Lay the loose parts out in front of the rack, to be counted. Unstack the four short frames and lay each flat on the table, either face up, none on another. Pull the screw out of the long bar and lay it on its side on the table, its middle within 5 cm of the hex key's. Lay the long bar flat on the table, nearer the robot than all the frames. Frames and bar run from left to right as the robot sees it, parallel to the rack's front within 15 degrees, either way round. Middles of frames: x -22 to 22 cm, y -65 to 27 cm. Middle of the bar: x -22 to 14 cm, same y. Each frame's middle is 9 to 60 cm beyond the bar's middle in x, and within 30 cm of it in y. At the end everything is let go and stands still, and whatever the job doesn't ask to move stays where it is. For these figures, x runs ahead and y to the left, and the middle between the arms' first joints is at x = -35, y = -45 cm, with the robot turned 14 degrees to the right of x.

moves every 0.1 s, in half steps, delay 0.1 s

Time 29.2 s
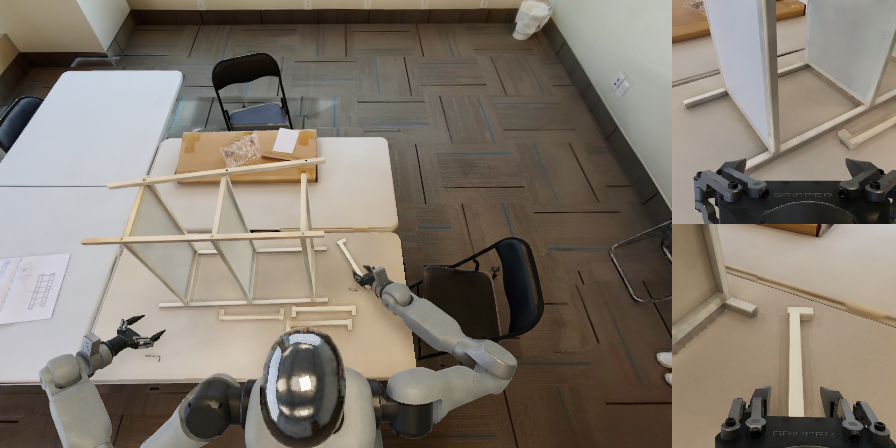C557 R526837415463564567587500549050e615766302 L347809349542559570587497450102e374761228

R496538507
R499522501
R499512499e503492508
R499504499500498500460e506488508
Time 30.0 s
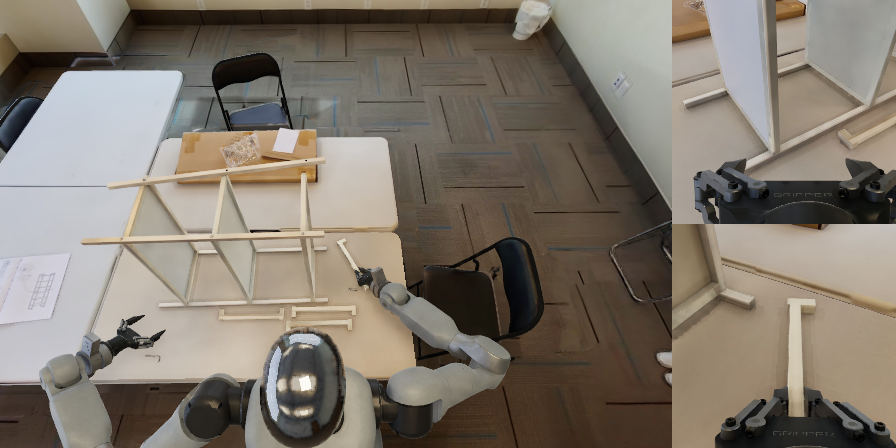C557 R525842417462564567587500550016e613767305 L347809349542559570587497450102e374761228

R501504496499500499485
R500504497500500500485
R500504497
R500504497
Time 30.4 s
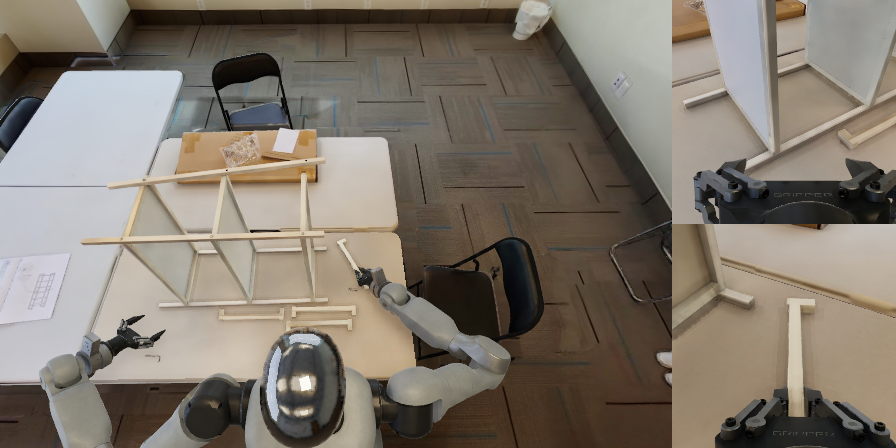C557 R525842417462564567587500549016e613767305 L347809349542559570587497450102e374761228

R500504497
R500504497
R500504497
R500504497
R500504497
R501504499
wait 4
R500476497
R501448496
R501434460500484500490
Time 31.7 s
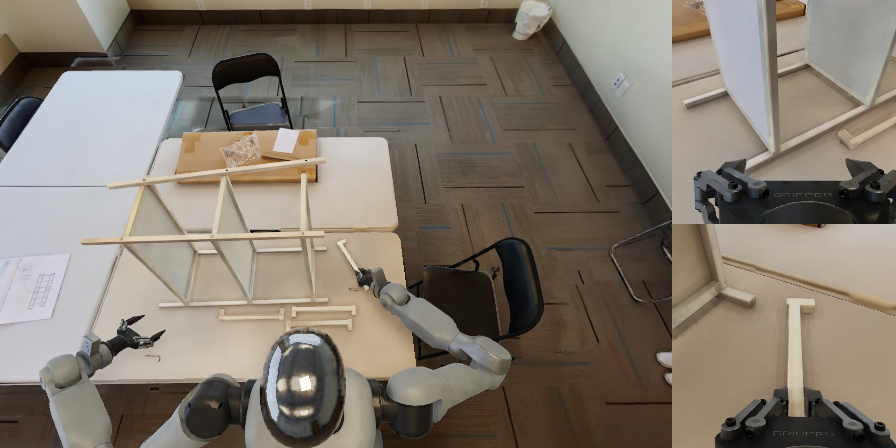C557 R525840416463566565587500549016e616764303 L347809349542559570587497450102e374761228

R500434426503472500490
R505464394503466500490
R497484376501460501490
R504500368499458499490
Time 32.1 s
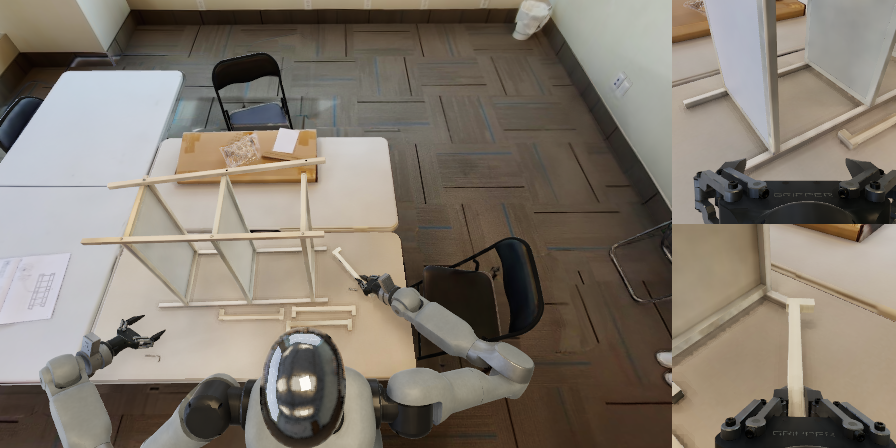C557 R525832396447565555572500569016e624752295 L347809349542559570587497450102e374761228

R504496371500458500490
R496494374501460501490
R487496372500460500490
R458496383500458500490e507484474
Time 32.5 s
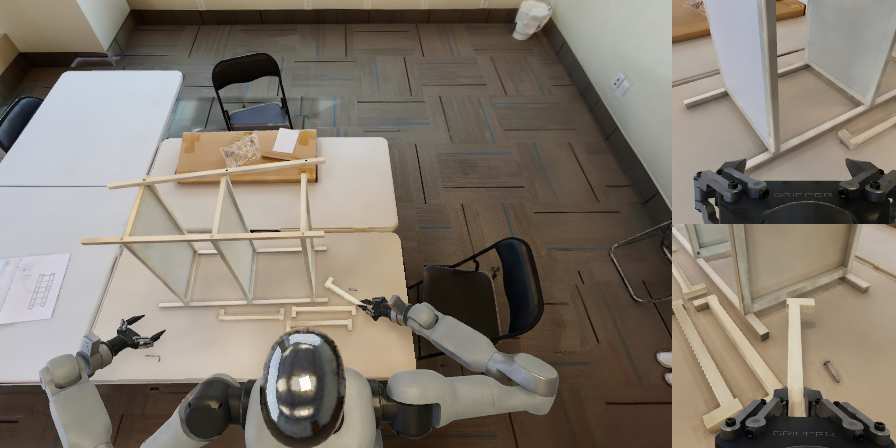C557 R525833372435565539551500586016e629742287 L347809349542559570587497450102e374761228

R436494392500458500490e499510489
R403490422500466503490
R381490446500472503490
R366488472502478504490
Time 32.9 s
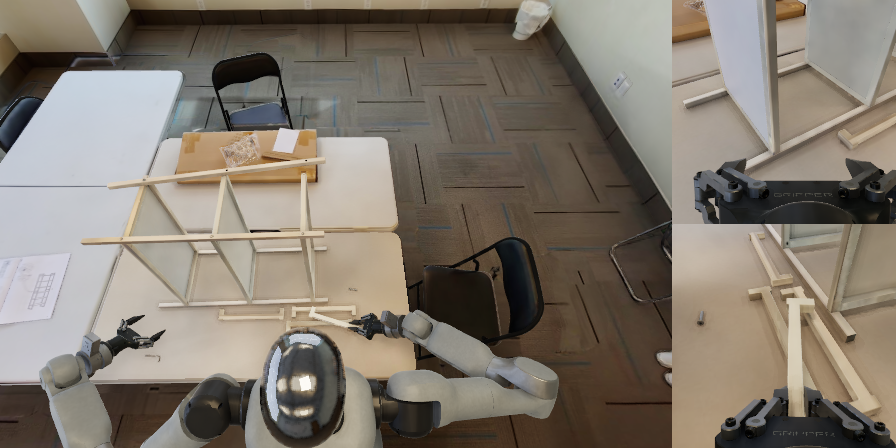C557 R508834351427566518524500597016e627748288 L347809349542559570587497450102e374761228

R362486491502484504490
R361486501502486504490
R361488503503486503490e422600564
R364492506503488503490e414592565
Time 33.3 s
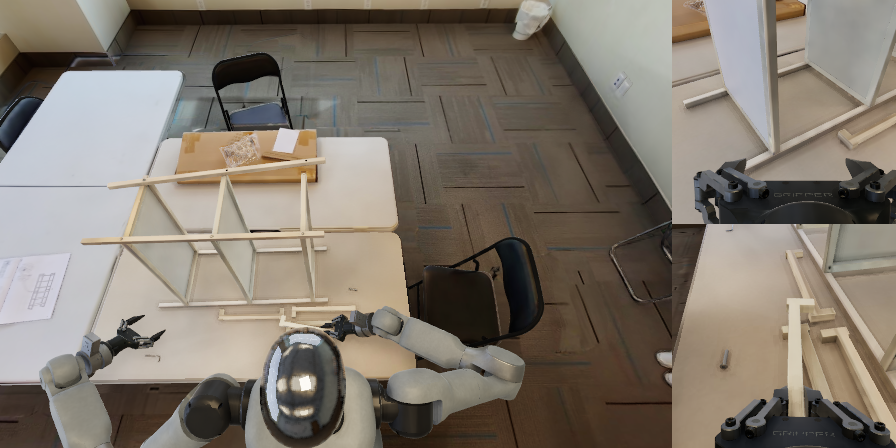C557 R482834349426566510513500599016e615765301 L347809349542559570587497450102e374761228

R363488508502488504490
R366492507501488501490
R366492507501488501490
R366492505500488503490
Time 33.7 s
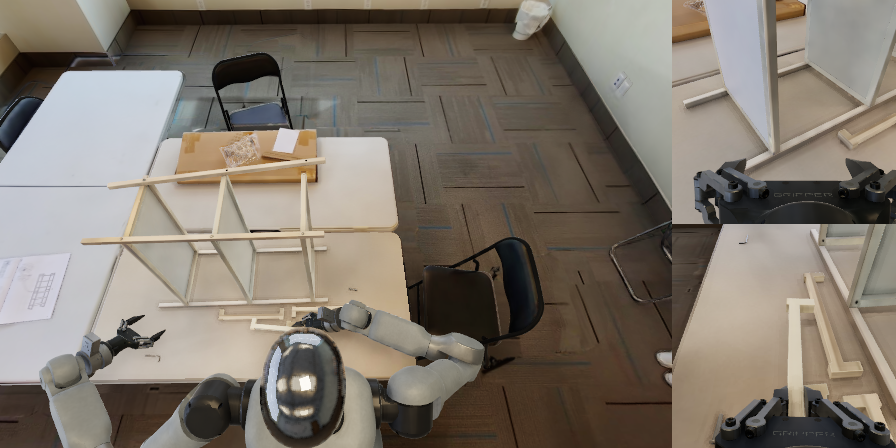C557 R458833350425565504506500600016e598779313 L347809349542559570587497450102e374761228

R369494507501488501490
R380500507501490501490
R393508505501490501490
R438532506e444498535
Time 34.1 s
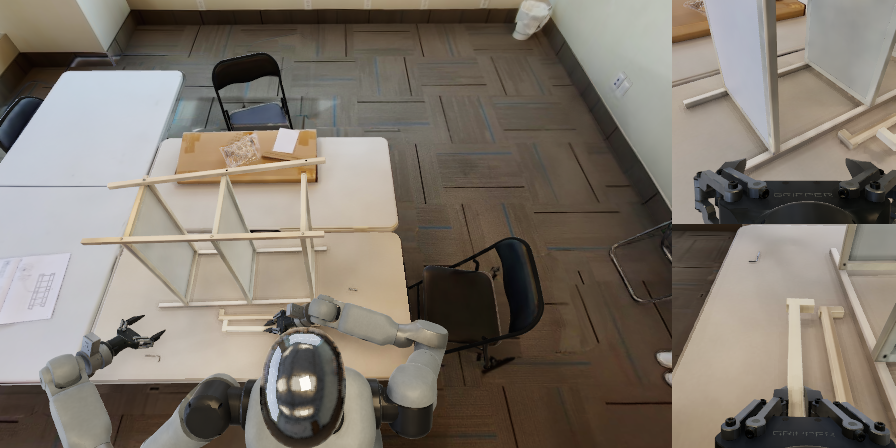C557 R430835350424565497497500600016e577785325 L347809349542559570587497450102e374761228

R475546507e478494521
R500548508
R499530504
R496510504
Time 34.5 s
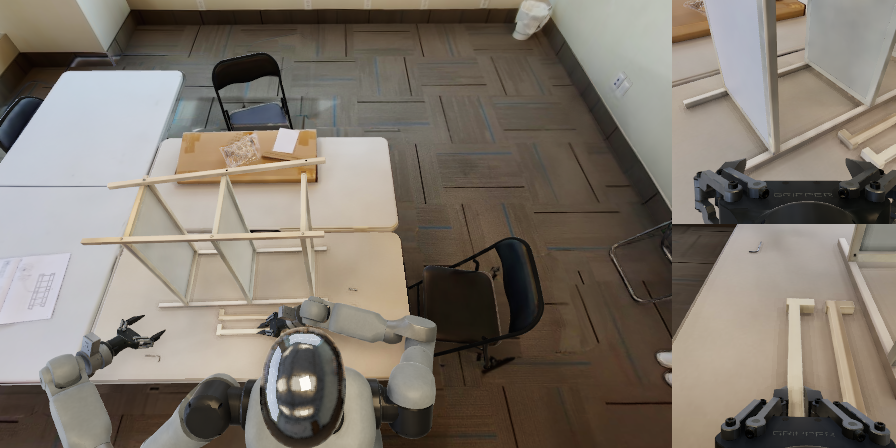C557 R427843350424565497496500600016e571786328 L347809349542559570587497450102e374761228

hold
hold
hold
R501500501500500500517 L511476502505502507460
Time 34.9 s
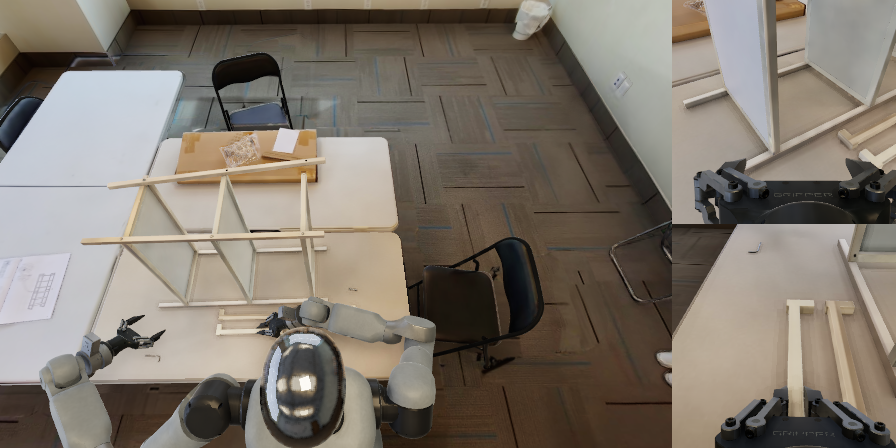C557 R427843350424565497496500600016e571786328 L347809349542559570587497450102e374761227

R501500501500500500517 L522454506508506512460
R511472502500500500514 L540420512514510521460e507470466
R520442502500500500505e529472519 L552398515517512526473e510464460
R556422507501502501540e564456515 L561386513517514532485
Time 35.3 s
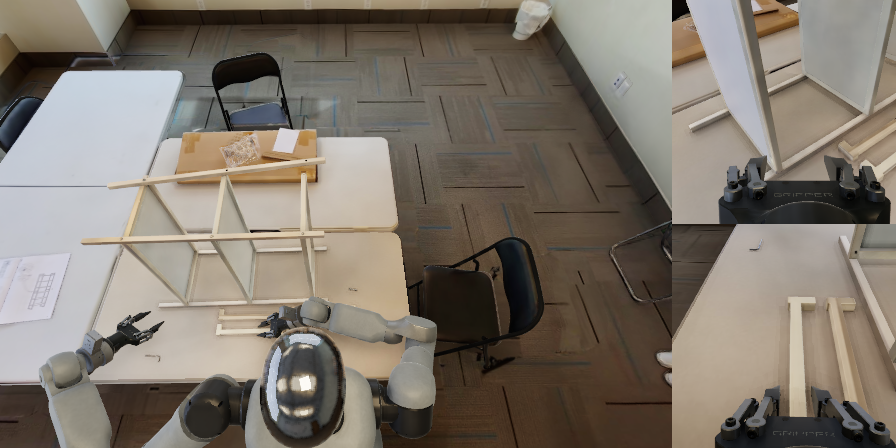C557 R429839350424565496496501600031e575783328 L353795351538558572583513446052e376758223

R588422507503500503540 L563382517518514533493
R618450507501502501540 L566380517520516532500
R625466509503504503540 L564382515520516532500e502478483
R633478505501504501529 L563382514520514532500e498474487
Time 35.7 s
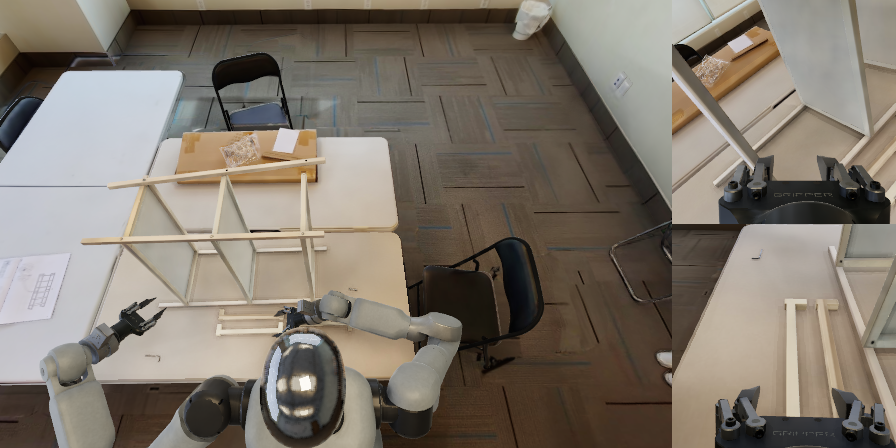C557 R448830351424565498498500600079e591775326 L364774354533556576574536442046e377756219

R632480504500504500516 L563382514518514533500
R630480505 L563382517518514533500
R632480504501504501500 L564382515518516533500
R633482508 L563382514520516532500
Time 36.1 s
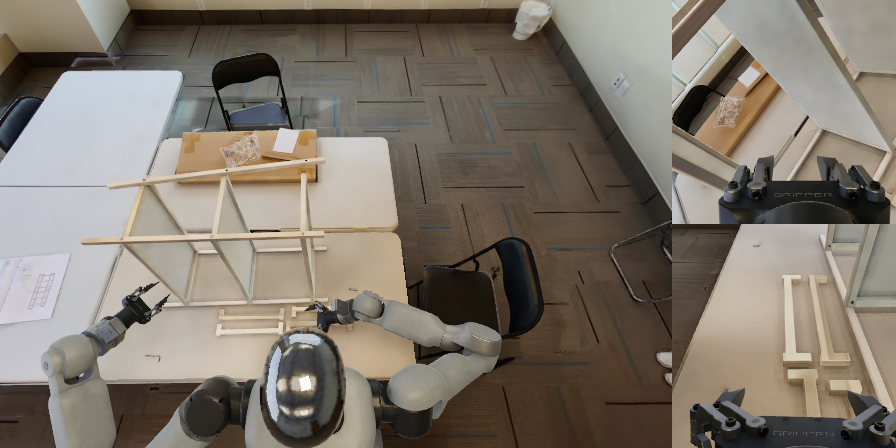C557 R475827352424565500500500600102e612763313 L375749357528552581557559443046e375752220

R633484505500504500500 L562382516520514532500e463474529
R633482508 L562382516520514532500e458464534
R633482508501504499500 L562384516520514534500
R634484511501506499500 L559386519518514533500
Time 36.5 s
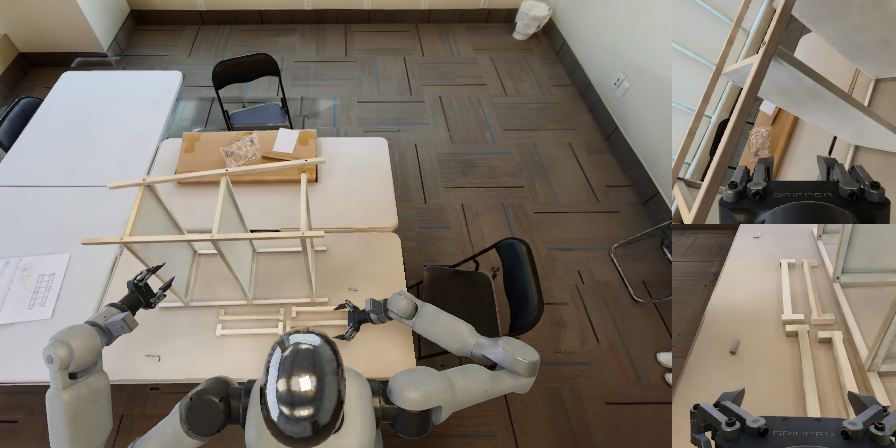C557 R506824353423564501502500600102e626745296 L389722361525545586533579449046e365745230

R635486509501506499500e531436425 L559386521517514532500
R636488511e522440431 L554396544510514525500
R636488511501506499500 L548404566502514521500
R637488514501508499500 L535436595489512512500
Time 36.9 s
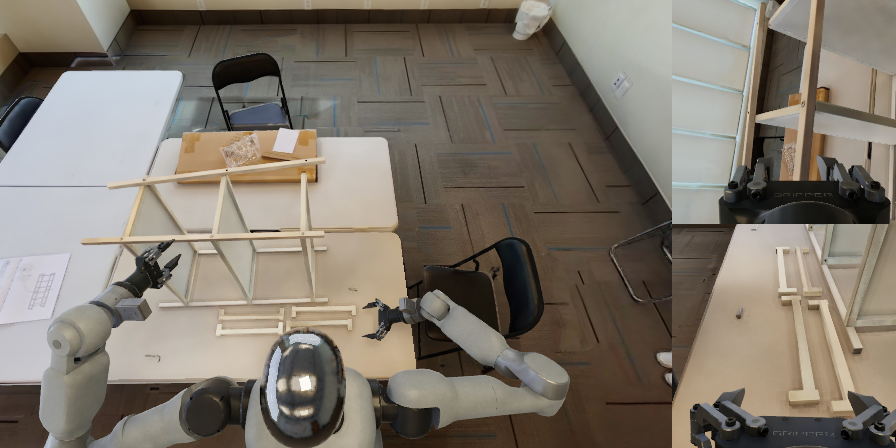C557 R529822353423564503504500600102e631734285 L400702368524544587513587453046e354735248

R635488509 L524462614479508502500
R612488511 L508494624469506493500
R591490510501504499500 L499510629464504489500
R565492508 L489524631461500486500
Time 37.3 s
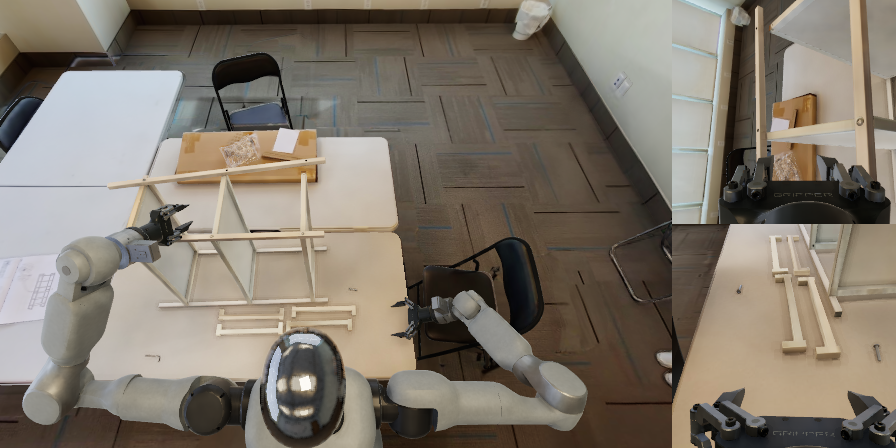C557 R555819354424564505507500600102e633725277 L405697394529560574508576436046e350716285

R553494508 L490528629461500486500e533416603
R526494505 L484524624463498488500
R509494505 L480522620465496487500
R497494503 L479518600471496490500
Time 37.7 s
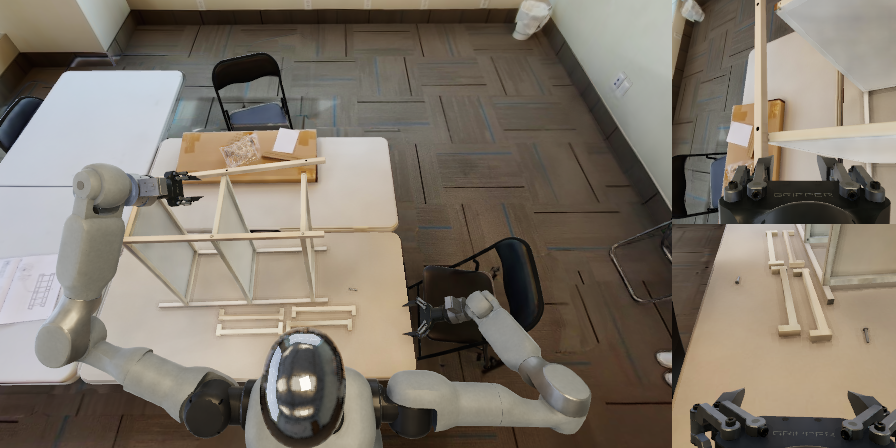C557 R562819355424565506508500600102e633723276 L406703419537575555511555418046e358699307

R497494503 L478514583477496493500
R497494503 L481506559484496494500
R497494503 L482506540490496496500
R497494503 L484502521496496499500
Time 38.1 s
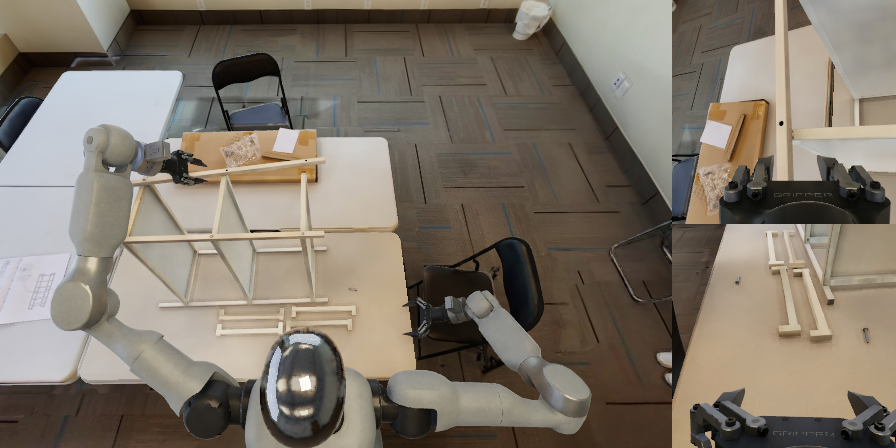C557 R562819355424565506508500600102e633723276 L404706431539579546514545412046e367687317

R497494503 L492500506
R499496501 L497498500
hold
hold
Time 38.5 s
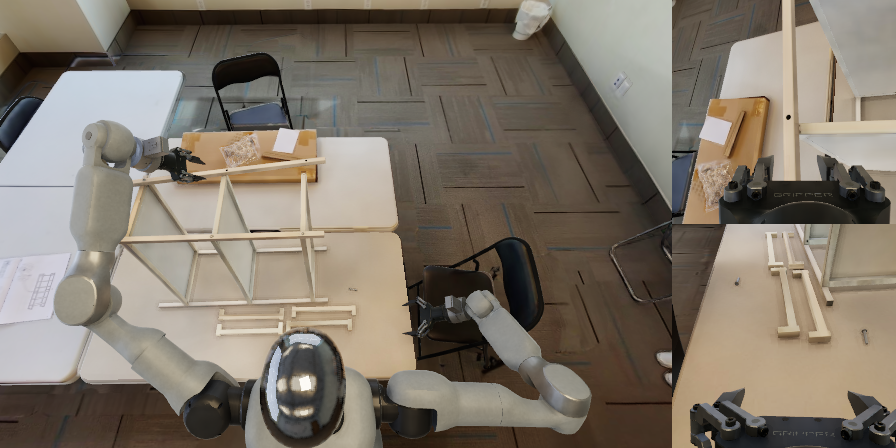C557 R562819355424565506508500600102e633723276 L403706433539580546515544411046e369685319

hold
L508516512
L515532525
L521544527
L522544526e509492508
L519536520e510486504
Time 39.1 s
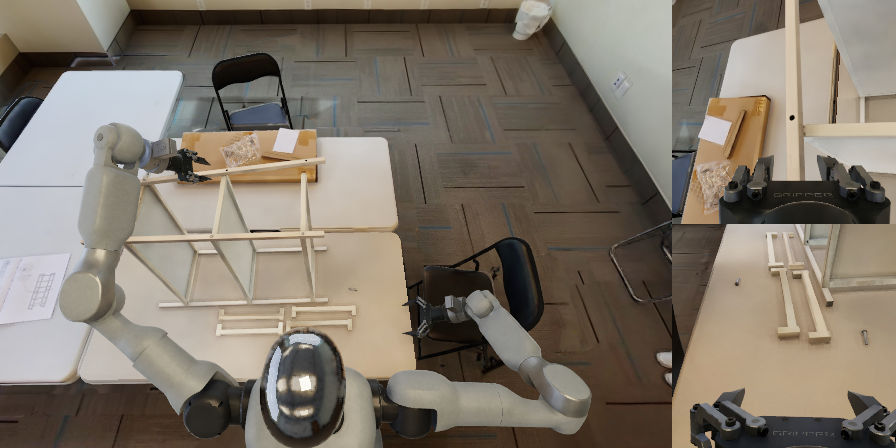C557 R562819355424565506508500600102e633723276 L406713438540579546516543411046e370686320

L512530514
L509514508
L506506503
L503502500500500500460
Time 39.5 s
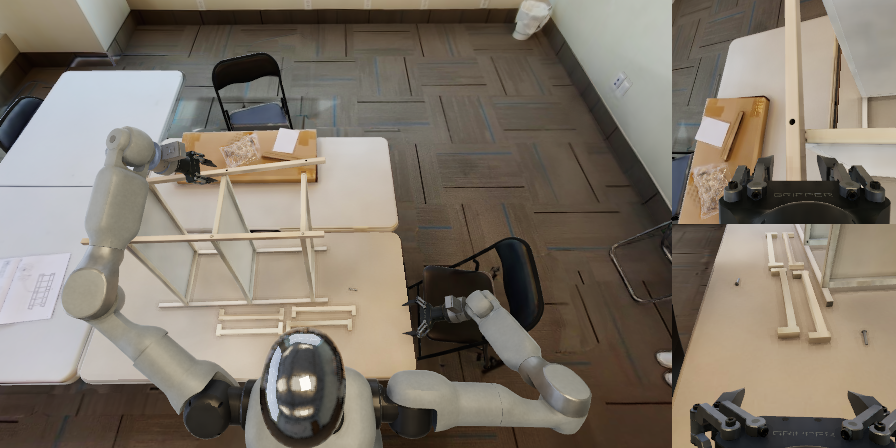C557 R562819355424565506508500600102e633723276 L408717440539580546515543411046e371685320

L503502500500500500460e506484497
L501502501500500500465e506484497
L499500501499502501479
L500500500500502500479
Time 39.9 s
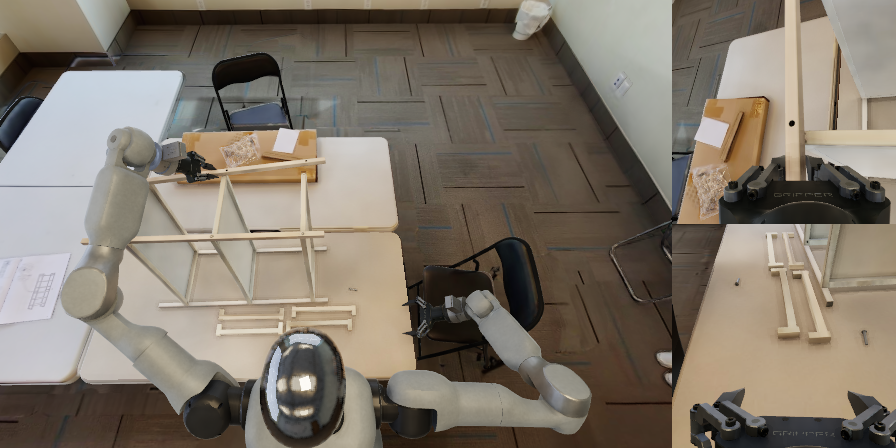C557 R562819355424565506508500600102e633723276 L408717440539580545515543411021e371683320

L500500500500500500479
hold
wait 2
L500472494503500500490
L501442490504500501490
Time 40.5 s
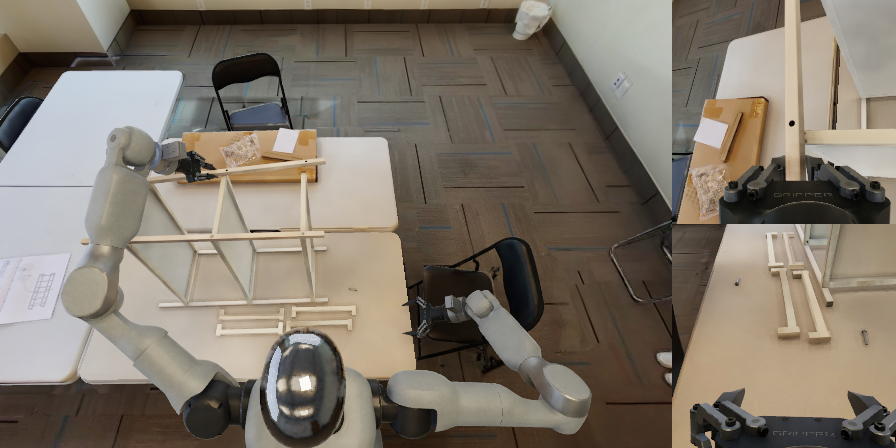C557 R562819355424565506508500600102e633723276 L408716439539580545515543411021e371683319

L503428449507502501490
L506432411508504500490
L507458379507506498490e443504396
L517482369506508500490e444518392
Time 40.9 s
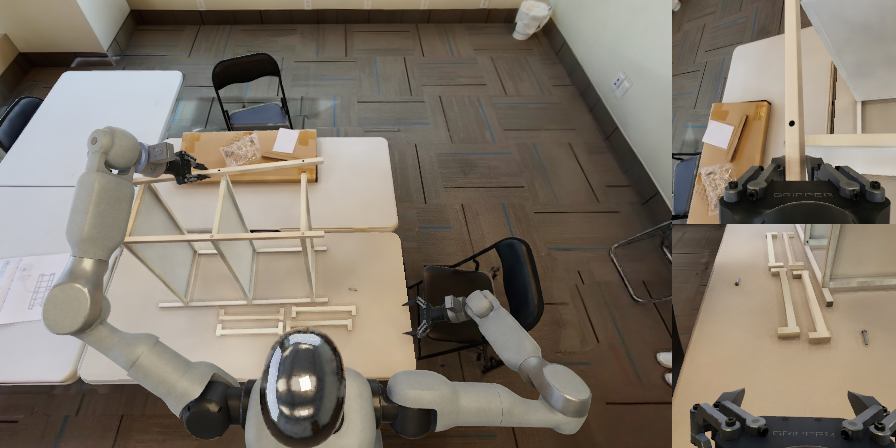C557 R562819355424565506508500600102e633723276 L407704427539578548515547413021e366682309

L515496365504510504490
L515498362503510503490
L516492363504510501490
L515492362504510501490
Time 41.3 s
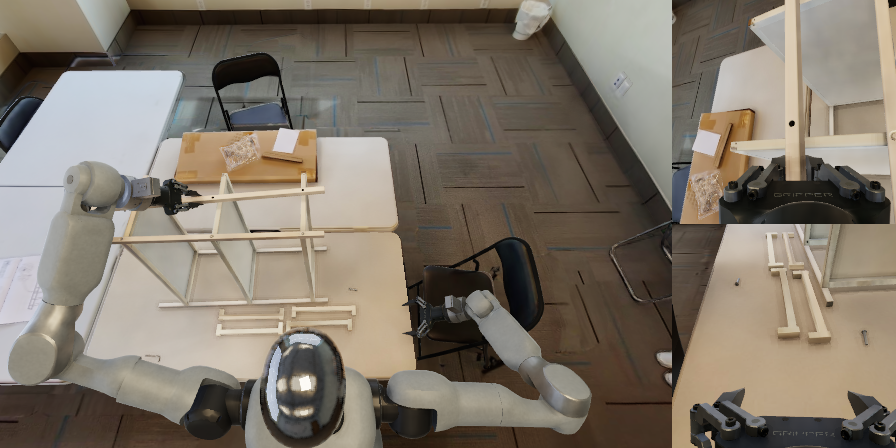C557 R562819355424565506508500600102e633723276 L409702395541577548510549413021e355689286

L514494363504508501490
L508500364504508501490
L510534374501506501490e500528373
L514562380499506501490e503548384
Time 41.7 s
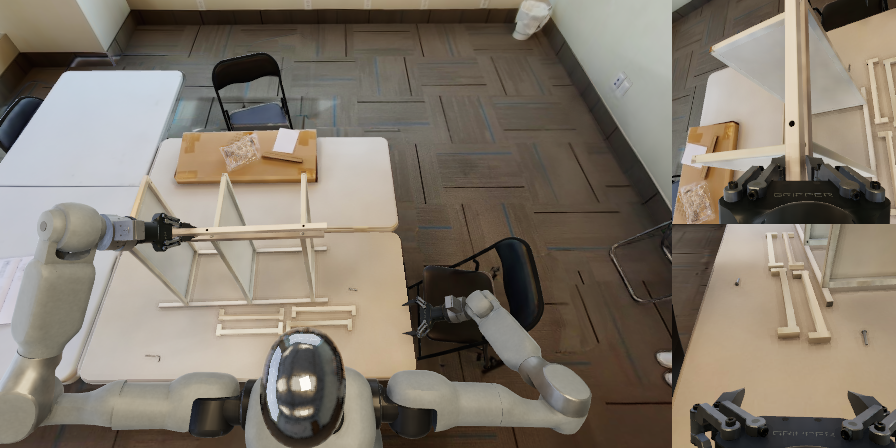C557 R562819355424565506508500600102e633723276 L410703369544576548506551414021e353695265

L525600420494504500490
L526622456492502500490
L532636477489504501490e516504444
L529634483489502501490e524472441
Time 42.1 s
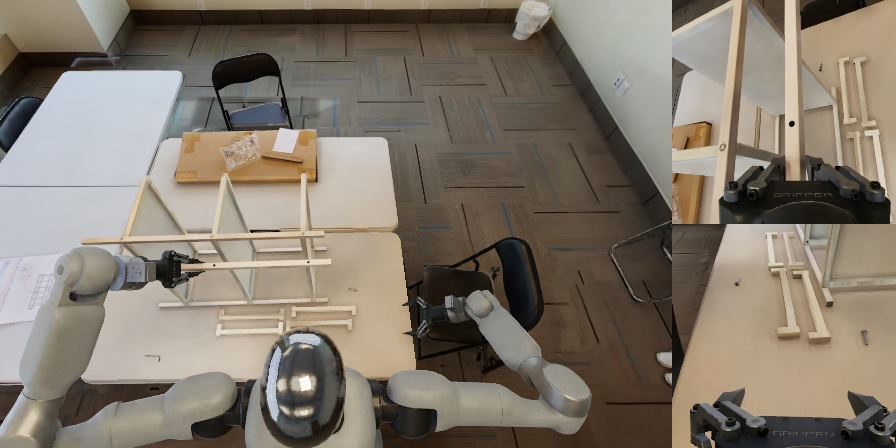C557 R562819355424565506508500600102e633723276 L415726358545579543504546411021e354702250

L523636483487500502490
L527636482487502499490
L528634485487502499490
L528634485487502499490e503478508
